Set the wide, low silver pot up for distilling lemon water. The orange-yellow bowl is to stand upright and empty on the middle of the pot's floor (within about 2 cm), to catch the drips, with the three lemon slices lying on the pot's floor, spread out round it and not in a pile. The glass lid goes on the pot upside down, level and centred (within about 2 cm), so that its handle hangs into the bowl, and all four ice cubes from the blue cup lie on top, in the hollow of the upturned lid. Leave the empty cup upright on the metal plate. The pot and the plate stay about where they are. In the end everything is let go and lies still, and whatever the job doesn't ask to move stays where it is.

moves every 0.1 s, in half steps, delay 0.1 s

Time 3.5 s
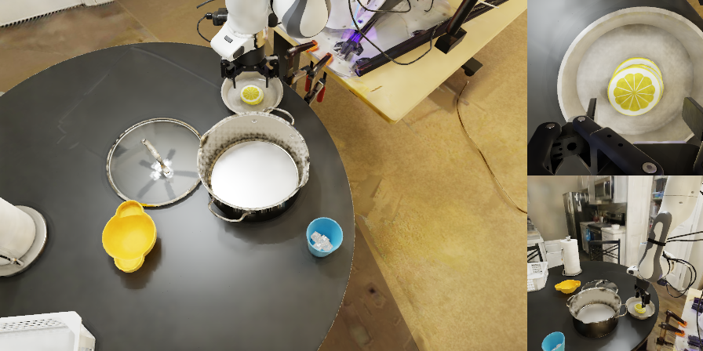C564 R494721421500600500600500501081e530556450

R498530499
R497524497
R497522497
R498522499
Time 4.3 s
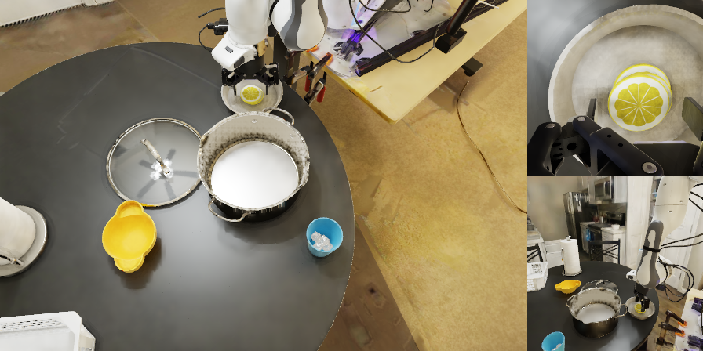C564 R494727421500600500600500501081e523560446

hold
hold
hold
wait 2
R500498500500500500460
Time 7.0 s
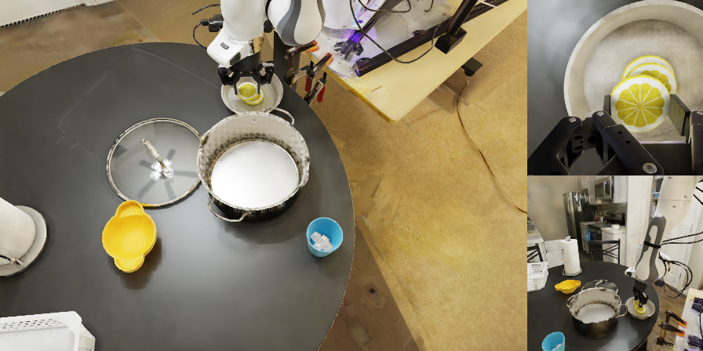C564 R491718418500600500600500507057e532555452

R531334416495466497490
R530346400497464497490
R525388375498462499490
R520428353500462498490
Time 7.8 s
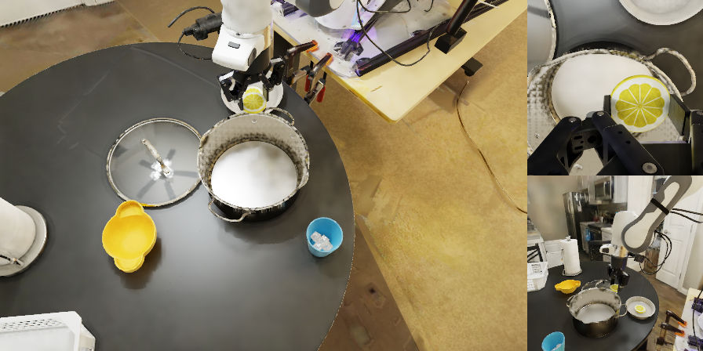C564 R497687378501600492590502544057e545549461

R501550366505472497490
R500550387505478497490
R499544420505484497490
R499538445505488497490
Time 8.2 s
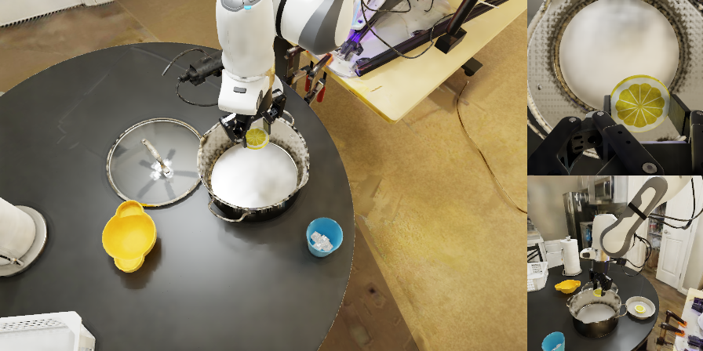C564 R498691360502600492583503555057e540554448

R499528469505494497490
R500522484505496497490
R502516493505498497490
R503514497505498497490
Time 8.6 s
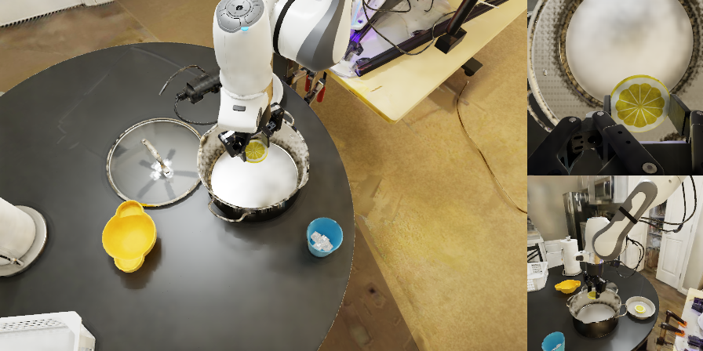C564 R497693356503600492582502557057e538556444

R504514499505500497490
R504516501505500497490
R502516500
R501512498
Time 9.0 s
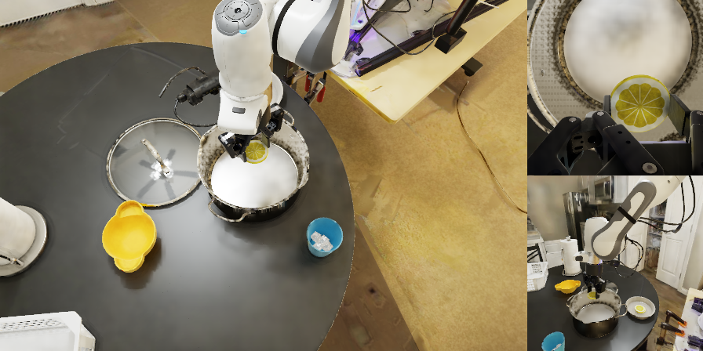C564 R498694357504600494582500558057e538556443

R501508498
hold
hold
R500496502
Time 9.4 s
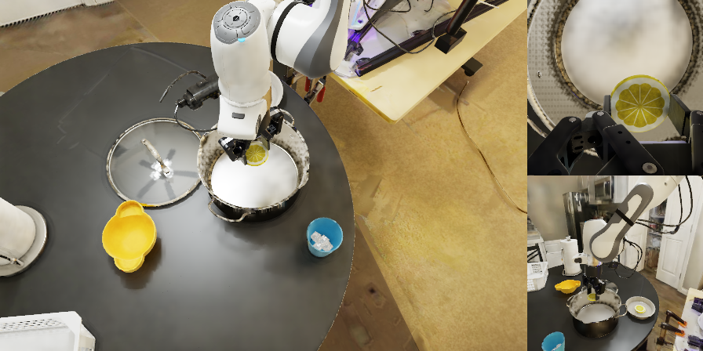C564 R498695356504600495582500558057e538557442

R500496502
R500496502
R500496502
R500496502
R500496502
R500496502
R500496502
R500496502
R500496502
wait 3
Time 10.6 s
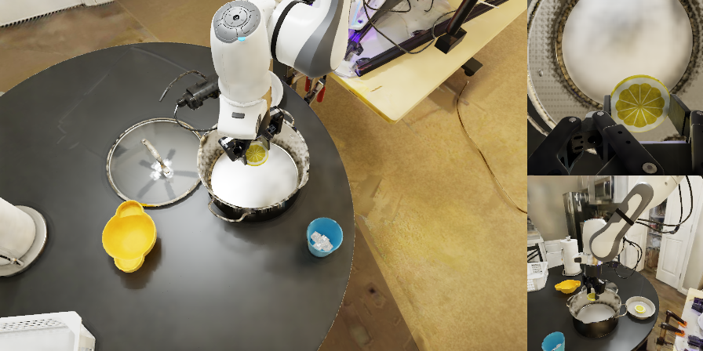C564 R498694356504600494582500558057e538557442

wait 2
R504512499
R507524494
R516556482
R525588467
R531622449
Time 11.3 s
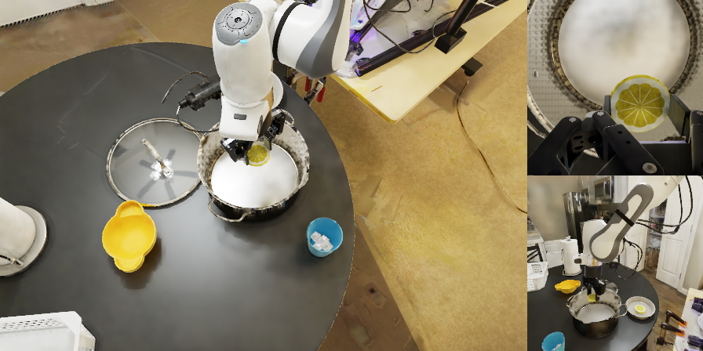C564 R500697356505600496582498558057e537559439

R532642435
R525640432
R518630436
R507610445
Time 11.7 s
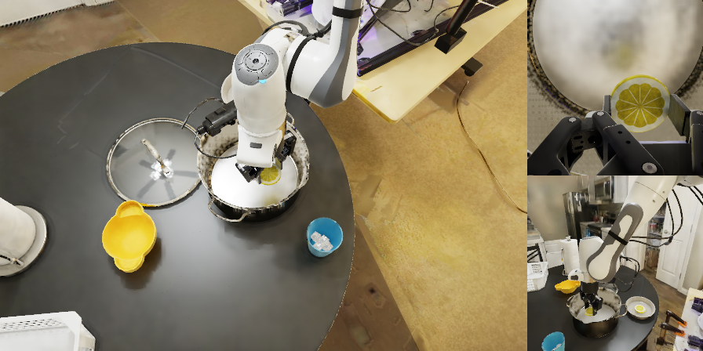C564 R506715351505600496582498558057e535567429

R501592454
R497570462
R494556468
R495538472
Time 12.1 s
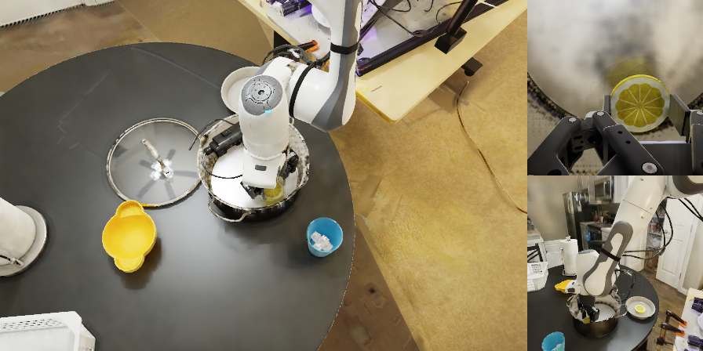C564 R507725348505600497582498558057e533574422

R494526477
R495520479
R497516480
R498516482
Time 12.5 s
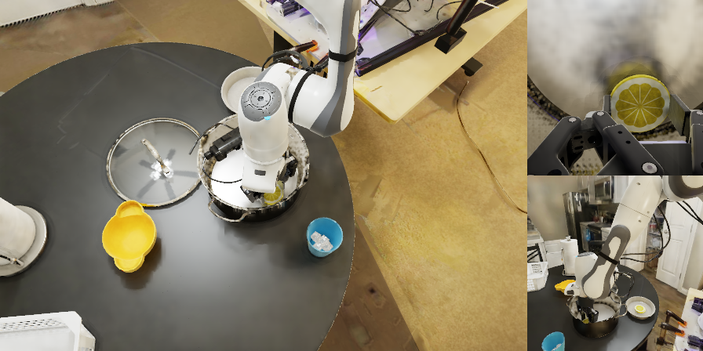C564 R507726347505600496582498557057e532576421

R498518484
R497516488
R498514492
R497508495
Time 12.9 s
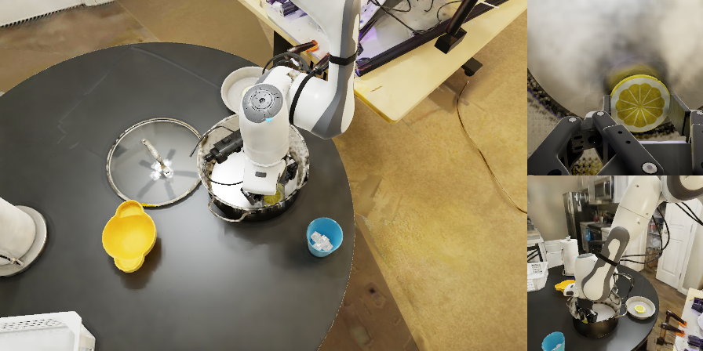C564 R507728345504600495582499557057e532577420

R497502497
hold
R498496500
hold
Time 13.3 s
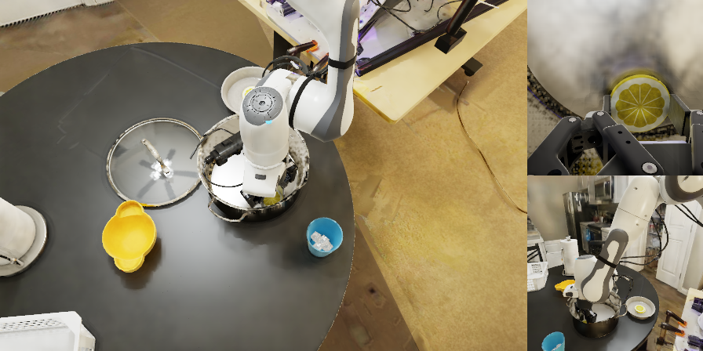C564 R506729344504600494582500557057e531578419

R499498504
R499498504
R499498504
R499498504
R499498504
R499498504
R501498504
R501498504
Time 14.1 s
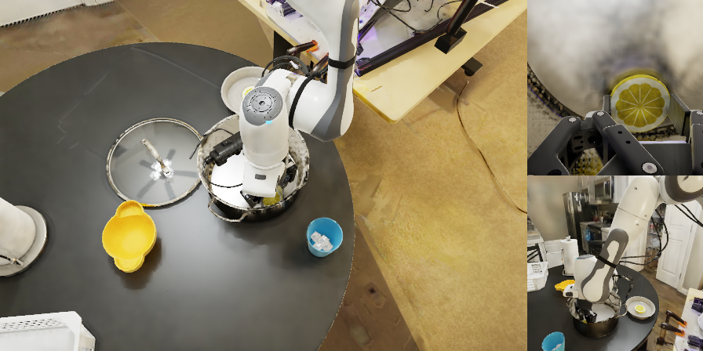C564 R506729344504600494582500558057e531578419

R503498503
R503498503
R503498503
R503498503
R501498504500500500514
R501498504500500500514
R500498502500500500514
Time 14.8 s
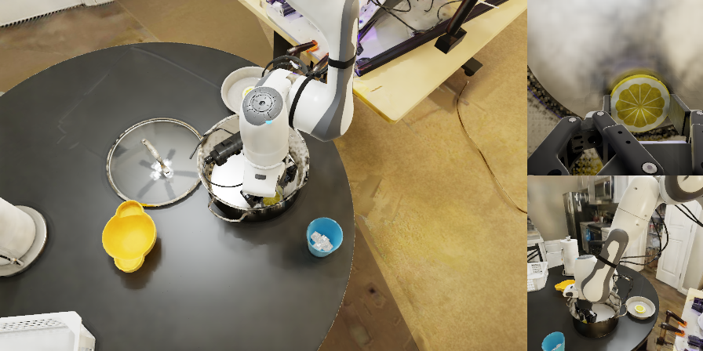C564 R506729345504600494582500557063e531578420

R500496502500500500508
hold
hold
hold
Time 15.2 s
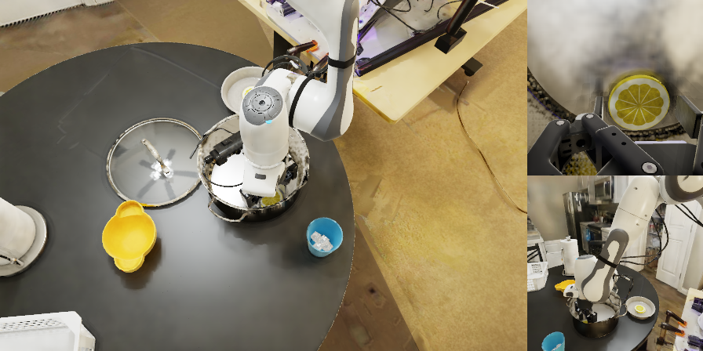C564 R506729345504600494582500557071e531578420

hold
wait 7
R499488502
R495476505
R489440515
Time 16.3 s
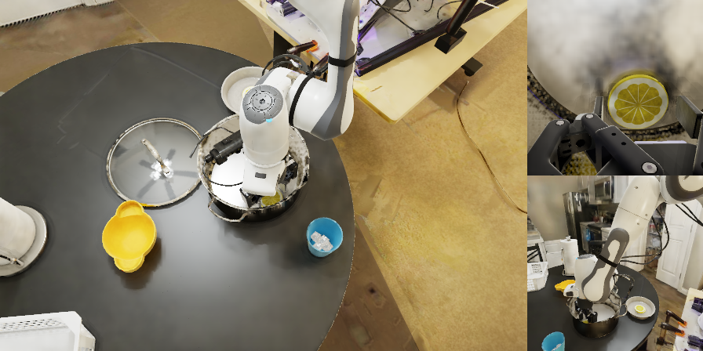C564 R506728345504600494582500557071e532576421

R485408524
R480368538
R477338549
R478338581502504500500
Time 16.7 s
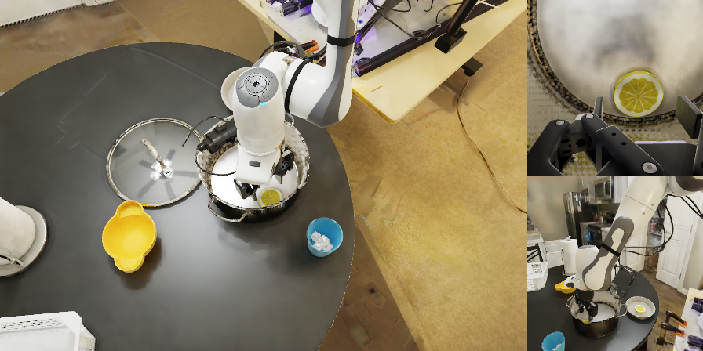C564 R502713347504600494583500556071e533568429

R480348612504510499500
R485388650504516499500
R488424674506524501500
R491454687506528501506
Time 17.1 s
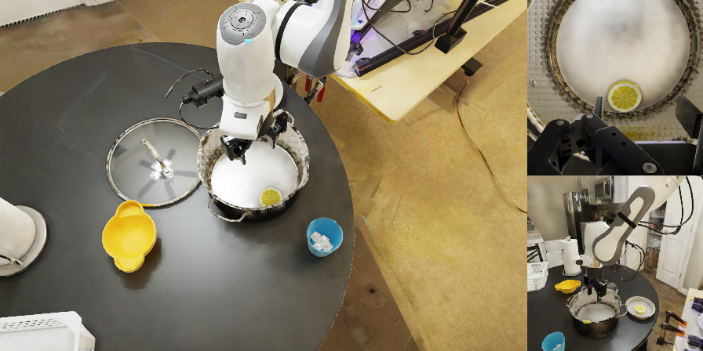C564 R498694364503600495587500550071e539555446

R494472691506532501506
R494500682504534501509
R492524673500534502500
R489560653499534504500
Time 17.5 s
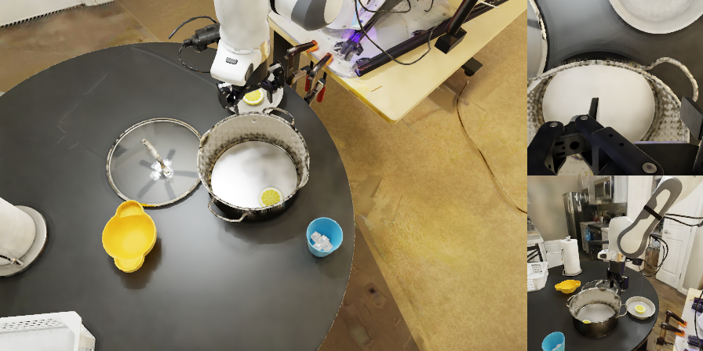C564 R496694392503600499594497535082e543549460

R488588639499534504500
R488602614499532504500
R486606594499530504500
R482596570501526504500
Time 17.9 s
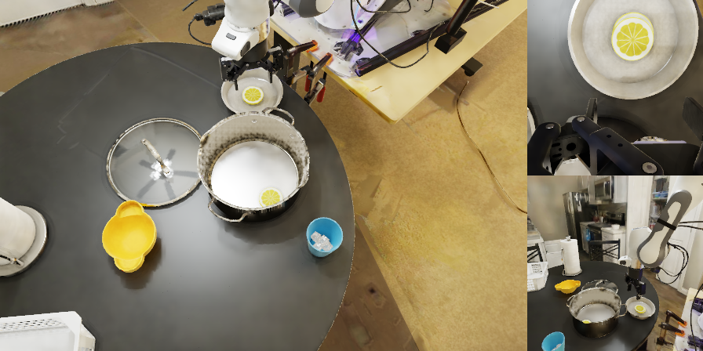C564 R497706413502600500598498519082e541549461

R479586557501520504500
R476566537501512504500
R477550522499508504500
R479530507
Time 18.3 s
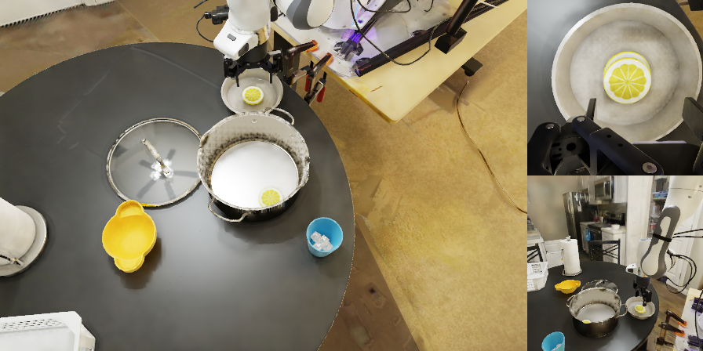C564 R496717421501600501600498509082e535552454

R481518498
R480510494
R482506492
R480504493
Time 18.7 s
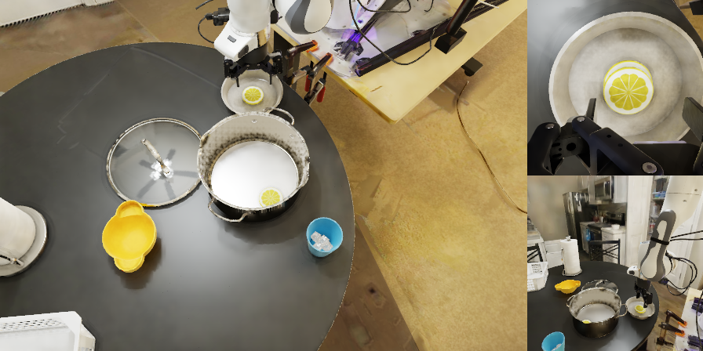C564 R496718422501600501600499508082e533554452

R480504493
R484506492
R488506493
R493506496
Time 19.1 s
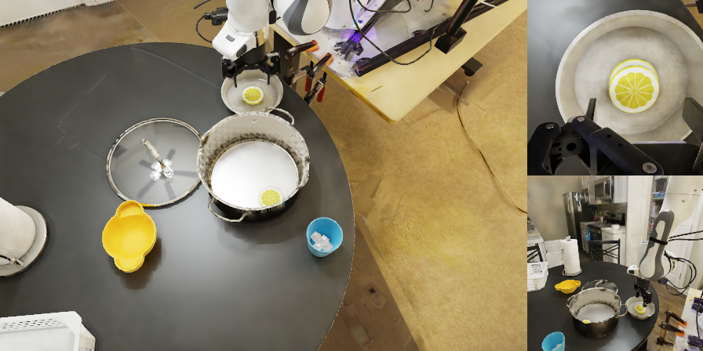C564 R494718421500600500600500508082e533554452

R497504497
hold
hold
hold
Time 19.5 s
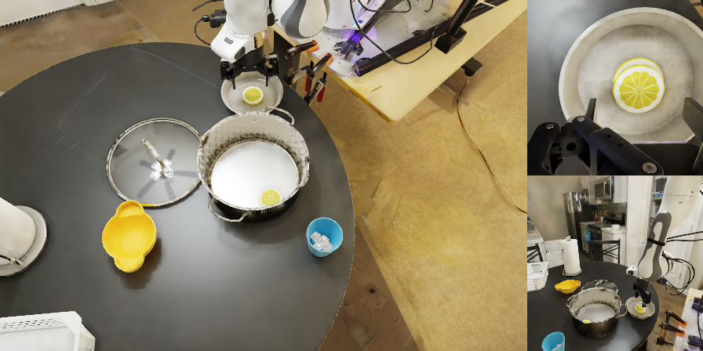C564 R493719421500600500600500509082e532555450

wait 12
R502510501
R504522501
R505532503
R504540507
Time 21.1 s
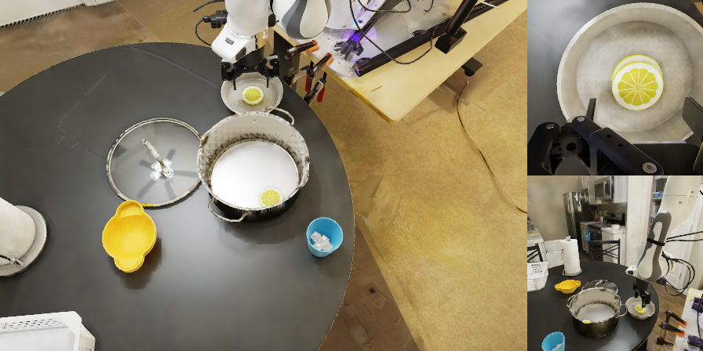C564 R494719420499600499600501508082e531555450

R500544510
R498544509
R497540505
R496538501
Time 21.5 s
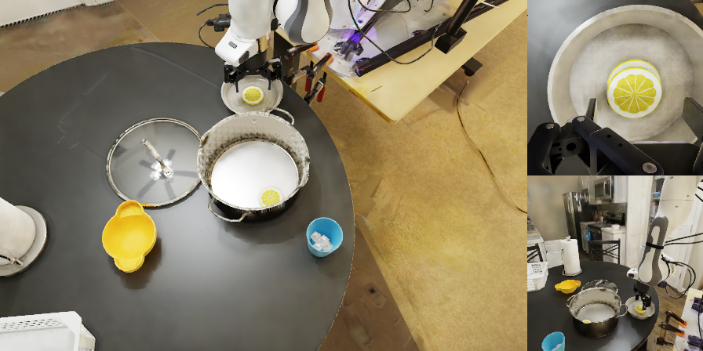C564 R495723421499600500600501508082e528558448

R496536499
R493534498
R493530498
R493524498
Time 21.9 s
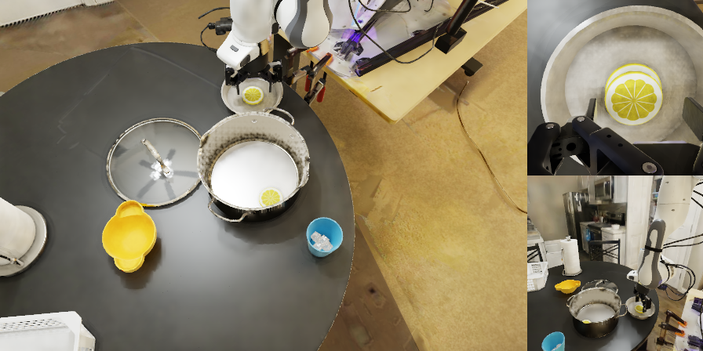C564 R496726421499600500600501508082e525559446

R493520498
R493516498
R494514499
R494514499
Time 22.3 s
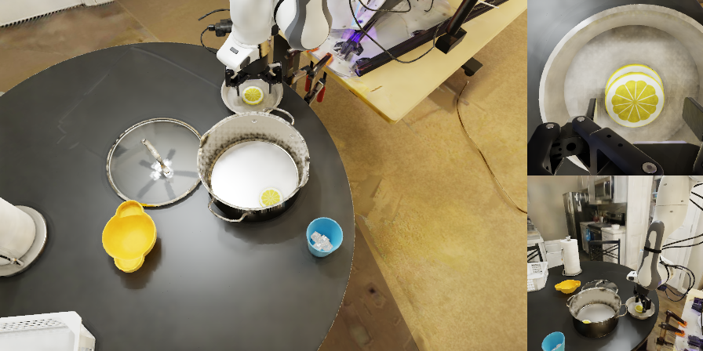C564 R496727421499600500600501508082e524560445

R494514499
R496512499
R498508499
hold
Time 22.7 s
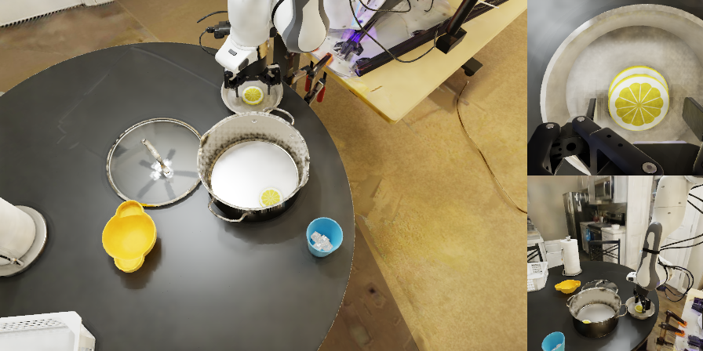C564 R495729421500600500600500509082e522562444

hold
R500496500
R500496502
R500496502
R500496502
R500496502
R502496501
R502496501
R502496501
R500496502
R500496502
R500496502
R502496501
R502496501
R502498501
